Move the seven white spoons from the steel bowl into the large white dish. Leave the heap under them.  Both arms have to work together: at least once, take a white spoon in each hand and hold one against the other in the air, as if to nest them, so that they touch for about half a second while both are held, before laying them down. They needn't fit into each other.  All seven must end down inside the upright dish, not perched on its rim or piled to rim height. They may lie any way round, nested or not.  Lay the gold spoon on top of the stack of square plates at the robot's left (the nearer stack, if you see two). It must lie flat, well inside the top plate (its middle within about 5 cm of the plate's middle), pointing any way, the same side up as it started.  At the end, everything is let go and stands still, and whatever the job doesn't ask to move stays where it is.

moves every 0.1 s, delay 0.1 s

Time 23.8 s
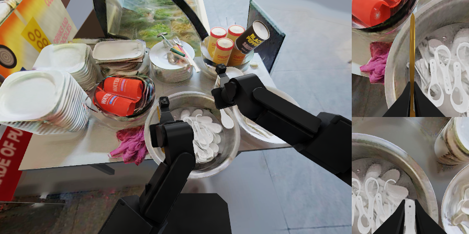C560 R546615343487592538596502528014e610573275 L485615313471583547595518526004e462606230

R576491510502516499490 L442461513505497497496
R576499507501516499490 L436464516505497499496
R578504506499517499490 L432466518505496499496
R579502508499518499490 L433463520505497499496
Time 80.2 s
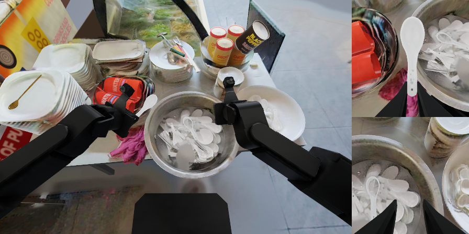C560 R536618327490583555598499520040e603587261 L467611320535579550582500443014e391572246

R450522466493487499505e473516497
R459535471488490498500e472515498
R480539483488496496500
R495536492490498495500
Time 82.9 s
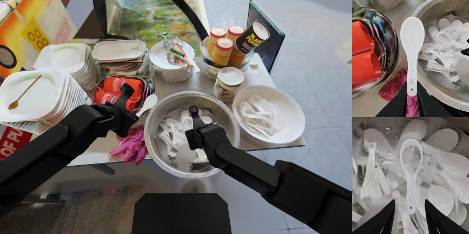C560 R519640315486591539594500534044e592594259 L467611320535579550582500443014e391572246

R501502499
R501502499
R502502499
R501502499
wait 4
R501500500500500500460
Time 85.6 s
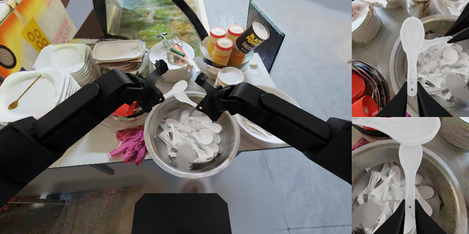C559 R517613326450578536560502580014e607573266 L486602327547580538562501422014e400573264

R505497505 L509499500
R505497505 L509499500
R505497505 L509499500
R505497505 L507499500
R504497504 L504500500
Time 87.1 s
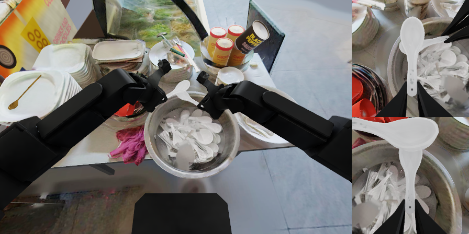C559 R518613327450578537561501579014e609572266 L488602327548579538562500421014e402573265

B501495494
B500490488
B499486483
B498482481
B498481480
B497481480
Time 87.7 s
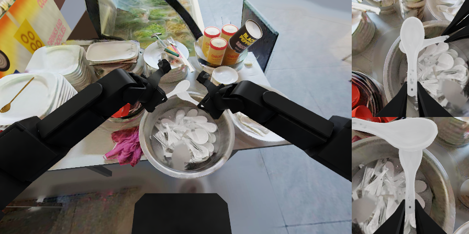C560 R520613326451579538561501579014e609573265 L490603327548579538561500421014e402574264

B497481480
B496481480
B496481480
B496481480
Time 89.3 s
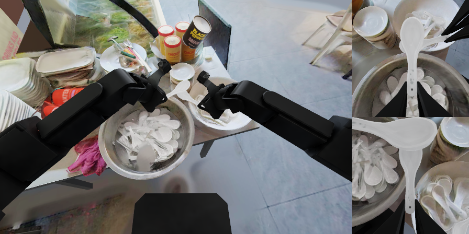C560 R522617329451579537561501579014e612576268 L492607329548579538562500421014e405578266

B496481479
B496480480
B496480480
B496480480
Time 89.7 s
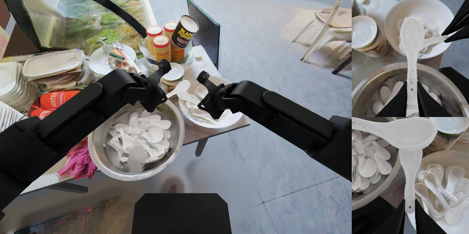C560 R524619329451579538562501579014e612579268 L493609329549579537561500421014e405580267

B496480480
B497485485
B497490491
B498494496
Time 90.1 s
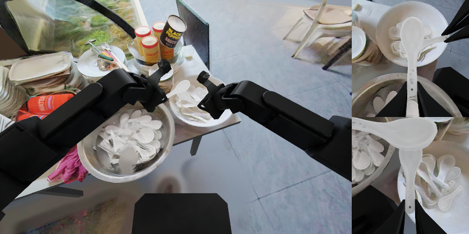C560 R523623331450579537561501580014e612583271 L492613331548579538562500422014e405584267

hold
hold
hold
hold
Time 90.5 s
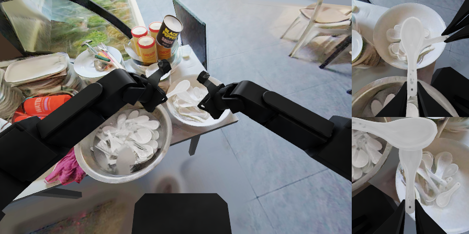C560 R523616329451579538562501578014e612576267 L493606330549579537560500420014e405577268

L499507500
L499515500
L498522499
L498524497
L499521495
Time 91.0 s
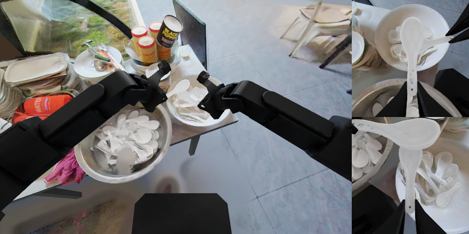C560 R523616329451579538562501578014e612576267 L493609332549578540561502420014e405577268

L500519493497500500490
L501515495
L500514495
L501512494
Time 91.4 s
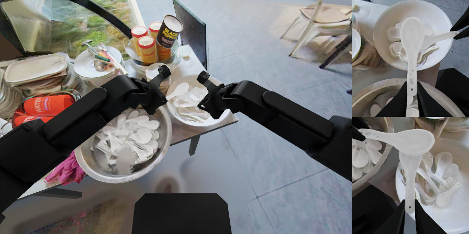C560 R523616329451579538562501578014e612576267 L493612332549578539560502420014e405578268

L500511493
L500508494
L500504494
L500504494
L500504494
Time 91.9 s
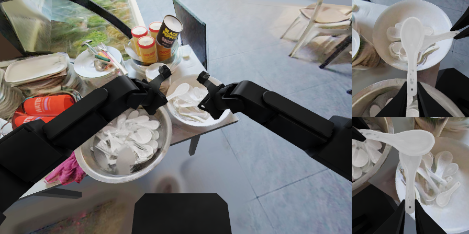C560 R524616329452579538562501578014e612576267 L493612332549578539560502420014e405578268

L499505495
L499505495
L499505496
L499505496
L499505496
L499505495
L499505495
L499505496
L499505496
L499505496
L499504496
L499506495
L499507495
L499508495
L499509495
L499508495
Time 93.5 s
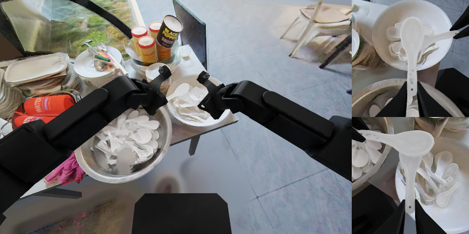C560 R523616329452579538562501578014e612576267 L493612331549578539560502420014e405578267

L499508496
L499508496
L499508496
L499508496
L499508496
L499507496
L498506497
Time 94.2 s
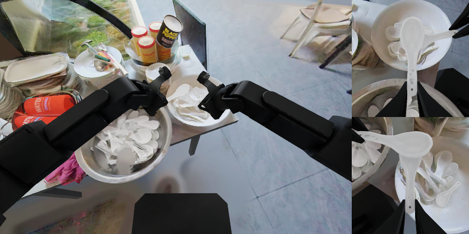C560 R524617329452579538562501578014e612576267 L493613331550578538560501420014e405578267

L499504498
L498504498
L499504498
L498504498
L498504498
L499504498
L498504498
L498504499
L499504498
L498504499
R506509506 L499504499
R512519513 L498504499
R531524530496505495490 L505505505497494502490
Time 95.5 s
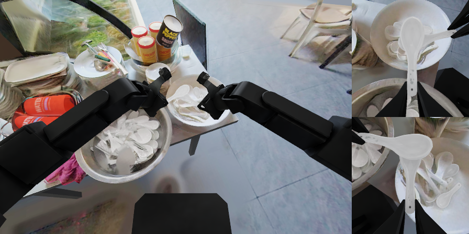C560 R523618330450578538561501579014e612575268 L493614331549578538560501420014e406579267

R548523543492510490490 L512504511496488502490
R558519555491513488490 L531500520496480501490
R559517555490513488490 L538500526494474502490
R551530546491511490490 L545501529493473501490
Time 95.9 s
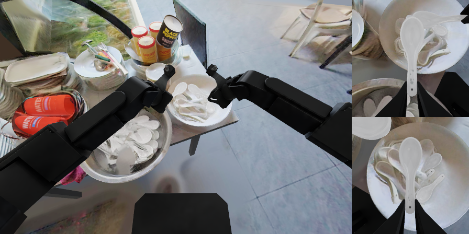C560 R541624347464587534569500572014e611570274 L498618337532585542582498442014e421585271

R540541538493509492490 L542501533494472502490
R522548518494506495490 L537507539494471503490
R514549505495504496490 L536518538493471504490
R510540498496502497490 L526538527494479504490
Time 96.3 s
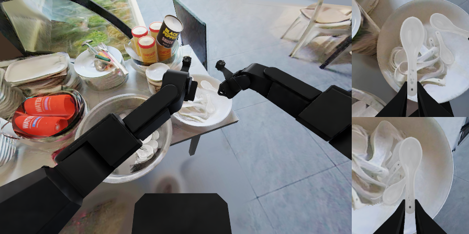C560 R550637358470590533574500567014e606568280 L514623348510590543598498481014e448589279

R507533496497501497490 L515550519496486503490
R506526496497501498490e490509499 L497553510496491503490
R505522495497501498490e492509498 L489550505496495502490
R503518495497502499490 L493533503
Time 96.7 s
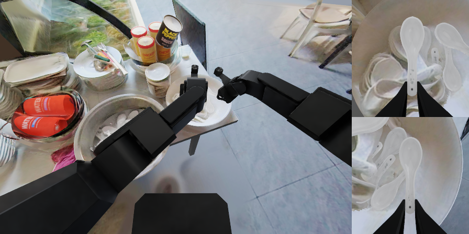C560 R546644356472590532574499568014e598571280 L513640351502591542600501492014e459589278

R503515495 L498524500
R504511496 L502511499e503496504
R504510496 L502503500e500496505
R503509495 L499495506
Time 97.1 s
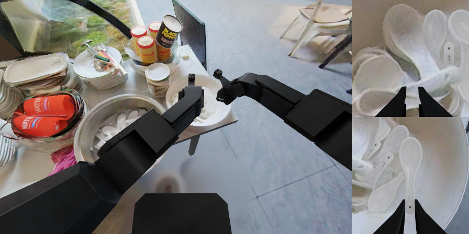C560 R546646356472591531574500567014e597572280 L513650350502592539600500494014e461589278

R502508495 L497495506
R502508495 L497495506
R502508495 L497495506
R502508495 L496495506
R502508495 L497495506
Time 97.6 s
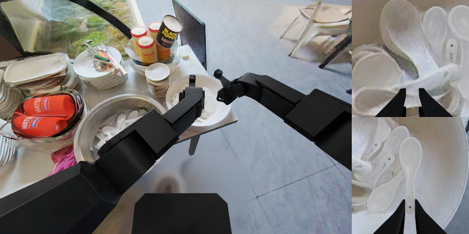C560 R546646356472591531574500567014e597572279 L513650349502592539600500494014e461589278

R501508495 L497495507
R501506496 L497494507
R499503498 L496494506
R500503499 L496494506
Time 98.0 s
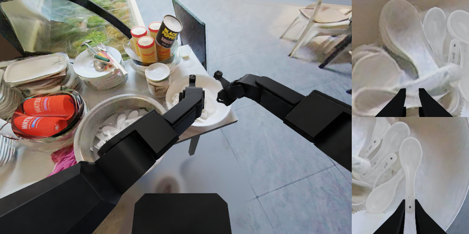C560 R546648355472591531575500567014e596572279 L513650349502592539600500494014e461589278

R500503499 L497495506
R500502499 L496495507
R501502499 L496494507
R501502499 L496494506
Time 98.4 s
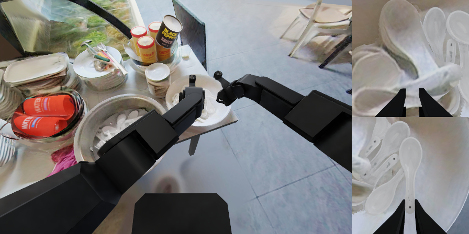C560 R546648355472591530575500567014e596572279 L513650349502592539600500494014e461589278

R501502499 L497494506
R501501499 L497495506
R501502499 L496495507
L496494507
L496494506
L496494507
L496495506
L496495506
L496494507
L496494507
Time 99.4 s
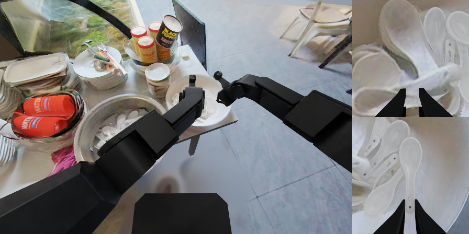C560 R546648355473591530575500566014e596572279 L513650349502592539600500494014e461589278

L497494507
R500500500500500500514 L497494506502500500514
R500500500500500500510 L496494507502500500511
R500500500500500500509 L496494506502500500510
L496495507
L497495507
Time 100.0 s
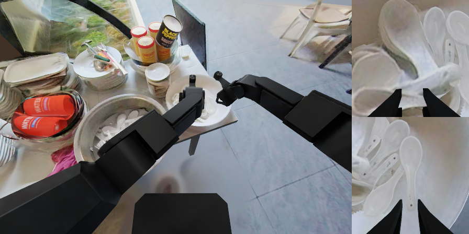C560 R546648355473591530575500566023e596573279 L513650349502592539600500493023e461589278

L496494507
R500486500 L496481506
R500473500 L496468506
R497448502502500502500 L497444510505501500500
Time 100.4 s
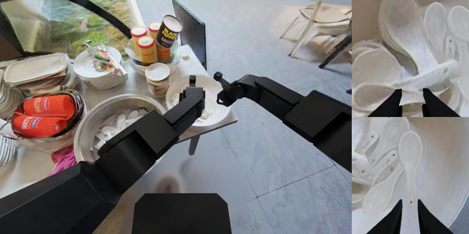C560 R546646353474593528574501567023e598572278 L514647347502593536600500493023e460589279

R502432504503500502500 L492431511505500500500
R507427492508504504507 L487424503510507498507
R508428482511509505507 L486425491514514497507
R510452456512512508516 L478451468516521496515
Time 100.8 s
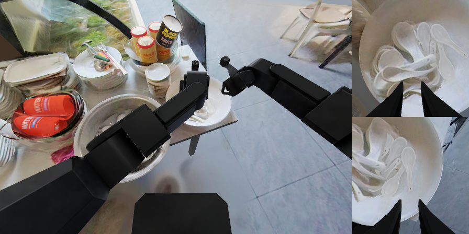C560 R550622352476590536581499558029e607571270 L512623345506591541599500485029e449588278

R511478441512515509512e533520431 L476475452517525495512e425510470
R509494445509511507512e522520439 L477497449511520497512e437509467
R504494461507507506506 L481499462508515499506
R502486488507504503500 L492492486506507498500
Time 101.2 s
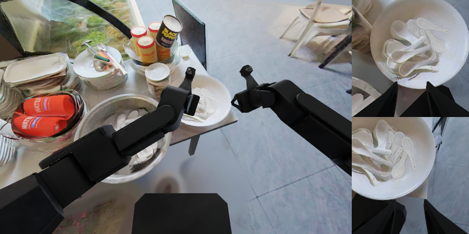C560 R554621332475583550591501542044e617575251 L505620329522583552591501459045e429591271

R503488497504501501500 L497490495503503498500
R502493501 L495495501
R503495501 L494497501
R503495501 L493497501
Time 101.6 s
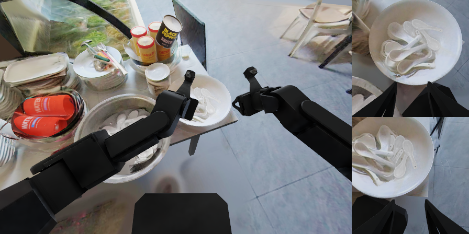C560 R554619331475581552591501541044e618576248 L506618328525581553590501456045e426591269

R503495501 L493497501
R503495501 L493497501
R503496501 L493497502
R502498501 L493498501
L494498502
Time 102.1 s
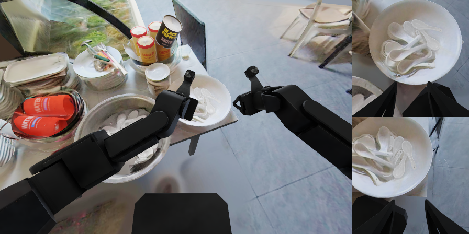C560 R555618331475581553591501541044e618576248 L505618328525581553590501456045e426591269

L496498502
L496498502
L496498501
L496498502
L496498502
L496498501
L496498502
L496498502
L496498502
L496498502
L496498501
L496498502
L497498502
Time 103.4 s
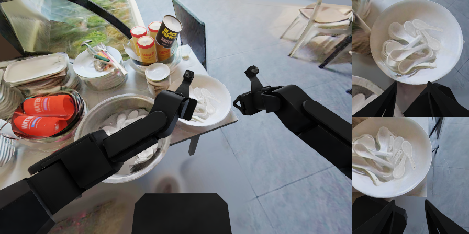C560 R555618331475581553591501541044e618575248 L504618328525581553590501456045e426591269

L498498501
L498498501
L498498501
L498498502
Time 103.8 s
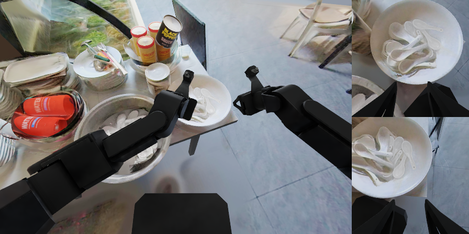C560 R555618331475581553591501541044e618575248 L505618328525581553590501456045e425591269

L498498502
L498498502
L498498502
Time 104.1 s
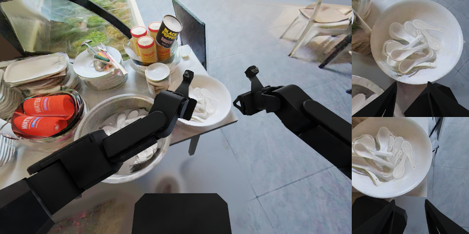C560 R555618331475581553591501541044e618575248 L504618328525581553590501456045e425591269

done
